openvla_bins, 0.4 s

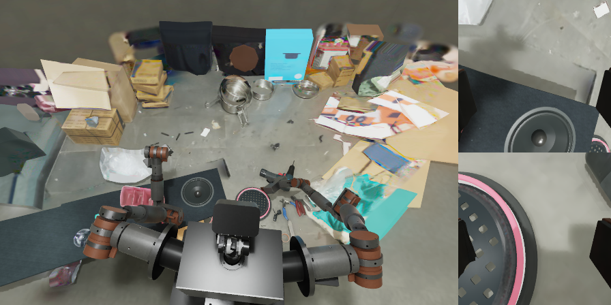R 254 225 1620, -44 18 88, 75 -47 47, 72. L -374 33 1365, -2 13 99, 79 -61 9, 72. Camera 1540, 2 -57 -82

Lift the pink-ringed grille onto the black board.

128 128 128 128 128 128 255 179 87 126 160 139 116 255
